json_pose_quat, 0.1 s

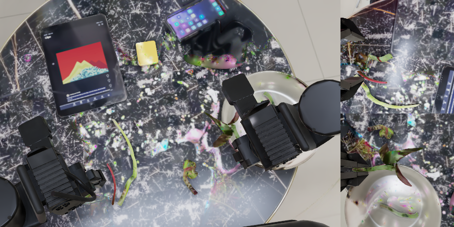R 284 -163 92, 1 -1 -100, 29 -96 1, 9. L 255 191 81, 0 0 -100, 39 -92 0, 72. Camera 157 17 892, 28 -4 -96, -12 -99 0
{"right": {"position": [0.284, -0.163, 0.092], "rotation": [0.004, 0.989, 0.148, 0.006], "gripper": 0.009}, "left": {"position": [0.255, 0.191, 0.081], "rotation": [0.002, 0.980, 0.198, 0.000], "gripper": 0.072}}

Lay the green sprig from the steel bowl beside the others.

{"right": {"position": [0.272, -0.126, 0.087], "rotation": [-0.001, 0.992, 0.126, 0.003], "gripper": 0.005}, "left": {"position": [0.254, 0.191, 0.081], "rotation": [0.002, 0.980, 0.199, -0.001]}}
